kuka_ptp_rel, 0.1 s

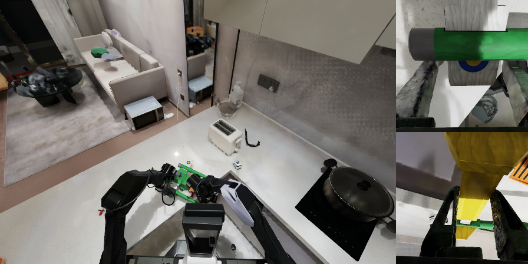R joints 50 134 -102 46 -27 -110, 335 -39 78, 34 -15 -93, 37 93 -2, 30. L joints -25 115 -69 26 4 0, 336 184 72, 15 -7 -99, -41 -91 0, 66. Camera -50 2 966, 70 3 -72, 4 -100 0

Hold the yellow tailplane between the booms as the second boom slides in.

R: PTP_REL {A1 -0.30, A2 0.11, A3 -0.36, A4 0.01, A5 0.07, A6 -0.35}
R: GRIP(16.8)
L: GRIP(66.3)
